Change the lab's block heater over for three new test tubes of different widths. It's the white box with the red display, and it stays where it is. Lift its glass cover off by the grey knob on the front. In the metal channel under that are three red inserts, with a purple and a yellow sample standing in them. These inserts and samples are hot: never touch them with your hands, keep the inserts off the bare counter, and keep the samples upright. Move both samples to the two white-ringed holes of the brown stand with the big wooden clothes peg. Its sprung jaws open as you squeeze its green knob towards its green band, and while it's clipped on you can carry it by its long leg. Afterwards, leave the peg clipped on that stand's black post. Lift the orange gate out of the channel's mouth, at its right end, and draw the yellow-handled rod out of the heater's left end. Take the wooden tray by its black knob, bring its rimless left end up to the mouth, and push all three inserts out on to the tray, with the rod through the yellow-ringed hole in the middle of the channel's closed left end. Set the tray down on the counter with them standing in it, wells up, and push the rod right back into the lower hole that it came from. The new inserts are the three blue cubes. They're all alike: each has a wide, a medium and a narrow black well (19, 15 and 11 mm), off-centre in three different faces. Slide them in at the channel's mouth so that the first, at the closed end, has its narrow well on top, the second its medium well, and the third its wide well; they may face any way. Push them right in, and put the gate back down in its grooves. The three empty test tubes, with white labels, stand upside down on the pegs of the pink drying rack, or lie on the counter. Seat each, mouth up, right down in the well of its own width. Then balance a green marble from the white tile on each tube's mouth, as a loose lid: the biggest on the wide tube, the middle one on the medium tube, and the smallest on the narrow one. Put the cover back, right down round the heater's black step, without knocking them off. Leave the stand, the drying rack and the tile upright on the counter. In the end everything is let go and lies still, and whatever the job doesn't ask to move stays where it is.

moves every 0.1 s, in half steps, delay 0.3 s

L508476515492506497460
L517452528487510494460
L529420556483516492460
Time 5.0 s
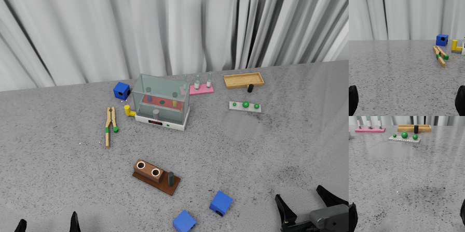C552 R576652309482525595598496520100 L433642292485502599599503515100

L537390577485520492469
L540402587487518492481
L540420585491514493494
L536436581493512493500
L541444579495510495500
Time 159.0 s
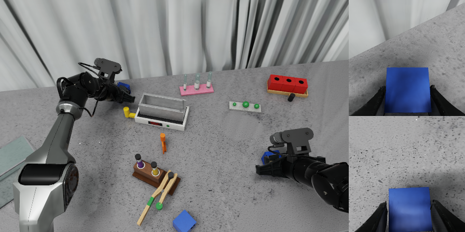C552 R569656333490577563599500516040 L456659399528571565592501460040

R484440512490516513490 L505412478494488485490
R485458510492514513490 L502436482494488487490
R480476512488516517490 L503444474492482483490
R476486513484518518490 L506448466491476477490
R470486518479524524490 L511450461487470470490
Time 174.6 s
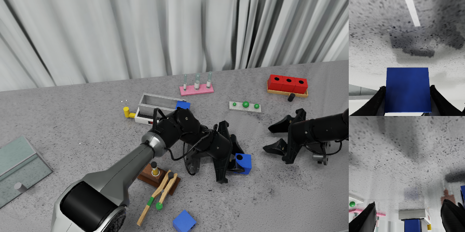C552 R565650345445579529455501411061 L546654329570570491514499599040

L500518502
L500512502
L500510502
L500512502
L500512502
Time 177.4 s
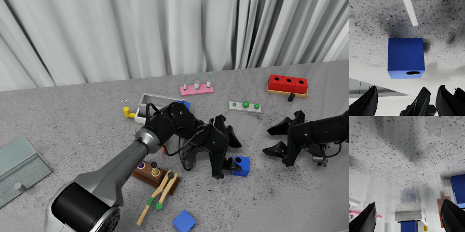C552 R564652343444579526459500409061 L541645331571571494513496599059

R464488463506482503500 L463448522516490502500
R464490463505480505500 L454460531518490502500
R461490459505478505500 L443470541520488504500
R456490450505476505500 L432472548521488507500
R464490461503482504500 L443484541517490506500
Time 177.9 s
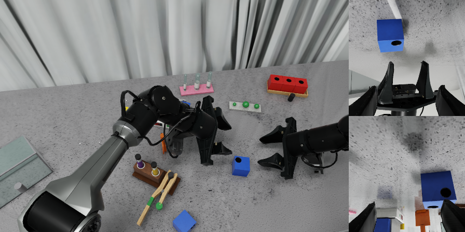C552 R558651335441578521470503405061 L534633335570571504508487599059

R476492479502488504500 L440494543517492506500
R487492492502494502500 L434502548519492508500
R491494495 L425504553523490511500
R490494497 L440506545519492510500
R492494497 L436508545519492510500
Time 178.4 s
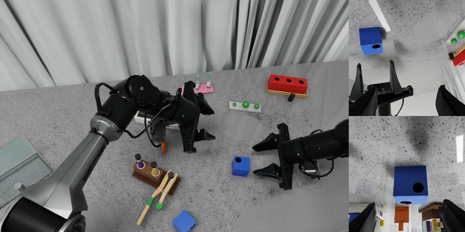C552 R553650328438577515481504402061 L522626342568571516502476597059

R492496497 L428510548521490511500
R496496498 L421510551521490511500
R498498500 L434510546519490510500
L441510541517492510500
L446510534515492510500
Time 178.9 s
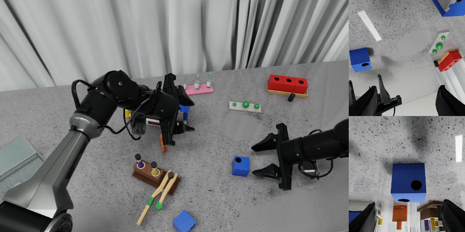C552 R552649328437576515482505402061 L510626348564573525501467594059

L452510530515494510500
L456510529513494510500
L460510527513494510500
L467512526511494507500
L469512524509494507500
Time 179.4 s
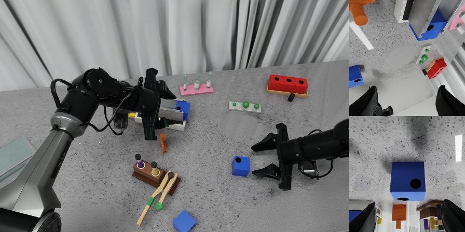C552 R552649328437576515482505402061 L499626353560573532499460592059

L471510525509494507500
L473510523509494507500
L473510523509494507500
L475510521509496507500
L481510520507496505500
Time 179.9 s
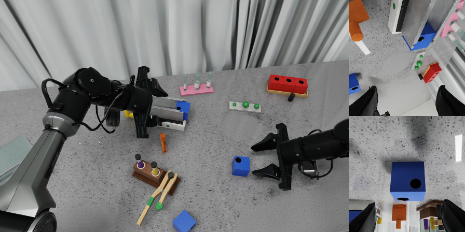C552 R552649328437576515482505402061 L494626355558573535499457590059

L486512516507496505500
L488512517505496505500
L488510517505496505500
L488510517505496505500
L492510515505496505500
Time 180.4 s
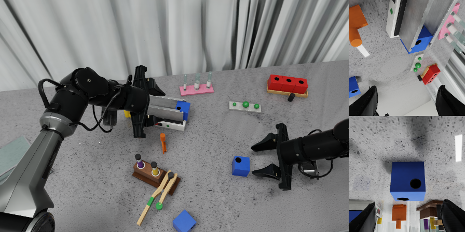C552 R552649328437576515482505402061 L493626355557573536499456590059

L495508509
L495506505
L498504502
hold
hold
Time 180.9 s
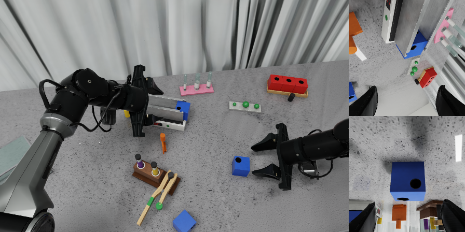C552 R552649328437576515482505402061 L492627357555573540499453588059

hold
R496516502498498500500
R492528503494496501500
R489536505494494501500
R493532505494496499500
R493528505
R494524503
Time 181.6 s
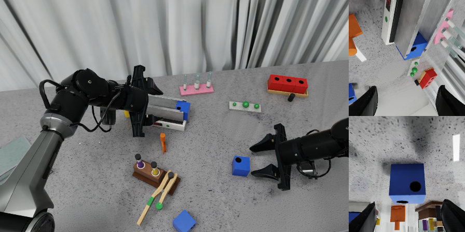C552 R551652328436576512485502401061 L491627357555573540499453588059

R494524501
R494524499
R494524499
R494522499498498498500
R496518500
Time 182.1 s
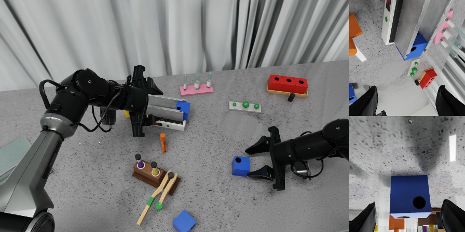C552 R550655329436576511485501401061 L491627357555573540499453588059

R496514500
R498508498
R498506498
R500506498
R500506496
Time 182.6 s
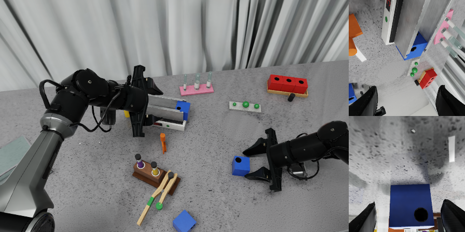C552 R549658329436576510486501401061 L491627357555573540499453588059

R500506498
R500504498
hold
hold
hold
R500500498500500500460
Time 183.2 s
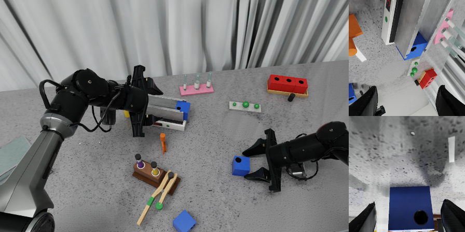C552 R549659329436576510486501401061 L491627357555573540499453588059

R500500498500500500460
R500500500500500500460
R500500500500500500462
R500500500500500500462
R500500500500500500462
hold
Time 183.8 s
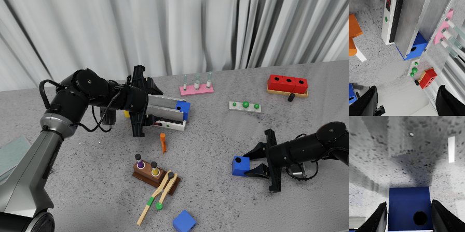C552 R549659329436576510486501401040 L491627357555573540499453588059

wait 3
R500476500502502500490
R500454500504504500490
R488438519506506503490
R478430536508506503490
R465440556506504501490
R460452566504504500490
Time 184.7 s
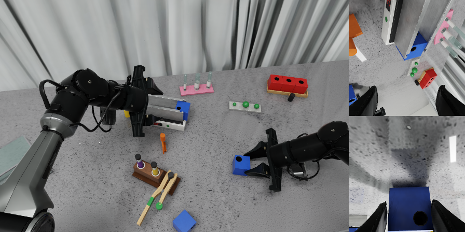C552 R549656329436576511484501401040 L491627357555573540499453588059

R460464566
R459470570498504500490
R459468576500506500490
R459466576500506500490
R456468577502506500490
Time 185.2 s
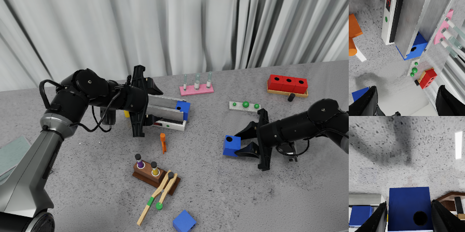C552 R541648340436576513482503402040 L491627357555573540499453588059

R456470577502506500490
R456470577504506500490
R461482570506506501490
R468490561506506501490
R476492551508506501490
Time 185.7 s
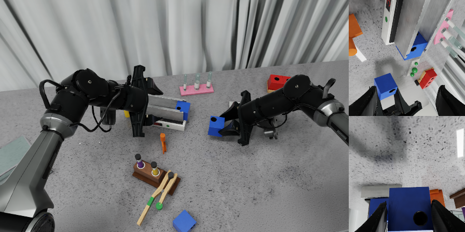C552 R532646355437577512480499402040 L491627357555573540499453588059

R482488546510506501490
R485480542512506501490
R487474537514506502490
R492466529514506502490
R497460524514506502490
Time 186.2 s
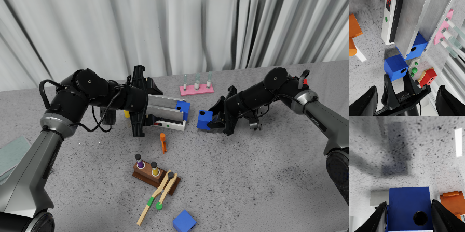C552 R526652364437577509480495402040 L491627357555573540499453588059

R502456520514506502490
R502456518514504502490
R502456518514504502490
R502456518516504502490
R502462514514504502490
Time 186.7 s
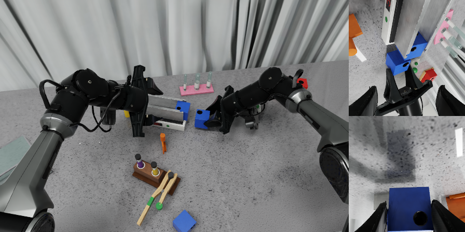C552 R524653366437577509479494402040 L491627357555573540499453588059

R501470510510504501490
R501480506506502501490
R502490504
R496498503
R490502503
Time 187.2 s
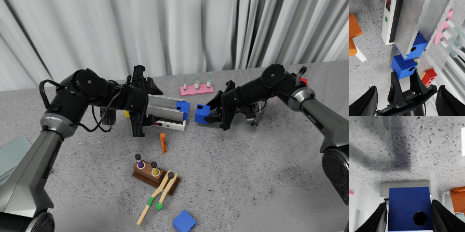C552 R524649368437576514478499403040 L491627357555573540499453588059

R483504504
R481508504
R479512504
R485516504
R491516505
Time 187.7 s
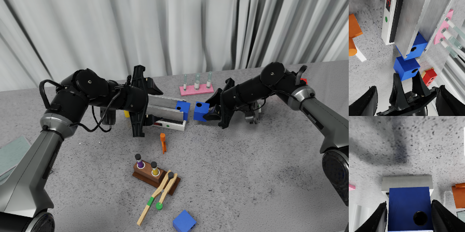C552 R523647368437576515477501403040 L491627357555573540499453588059

R496516503
R498514502
R498514502
R498514502
R498512502
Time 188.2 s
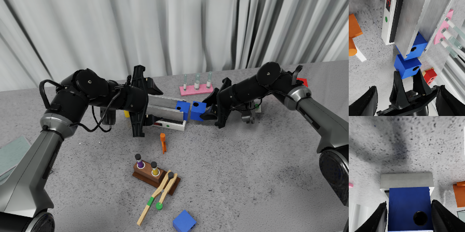C552 R521648369437576515477501403040 L491627357555573540499453588059

R498506500
hold
hold
hold
hold
R490500503
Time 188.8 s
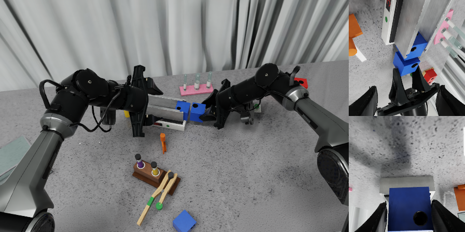C552 R521649369437576515477500403040 L491627357555573540499453588059

R481500508
R475500509
R475502509
R483502506
R485502506
R485500506
R487498505
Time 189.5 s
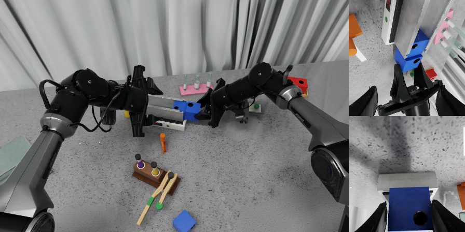C552 R517650370437577514478500403040 L491627357555573540499453588059

R492498503
R496498502
R498504502
R498508502
R498510502
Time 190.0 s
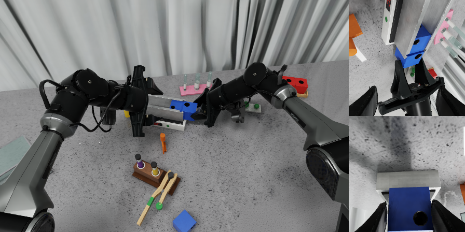C552 R515650371437577514477500403040 L491627357555573540499453588059

R498508500
R500506498
hold
hold
hold
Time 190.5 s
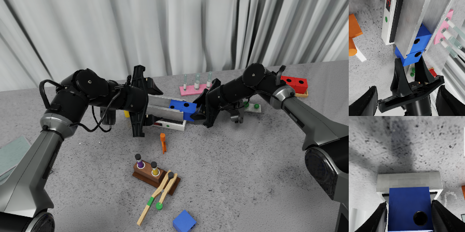C552 R514651371438577515477500403040 L491627357555573540499453588059

R498504498
R496506498500502502490
R490506499
R486504502
R484504502
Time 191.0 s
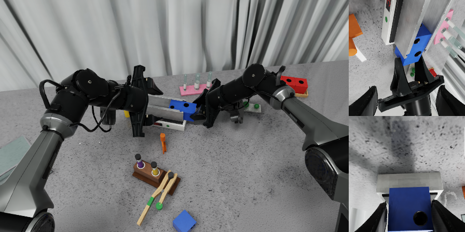C552 R514651371437576515477501403040 L491627357555573540499453588059

R483502504
R481502506
R483502506
R487500505
R490500503
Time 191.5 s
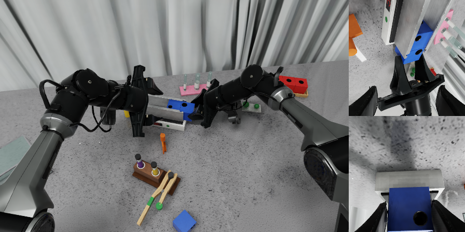C552 R512651371437576516476500403040 L491627357555573540499453588059

R494500503
R496500502
hold
hold
hold
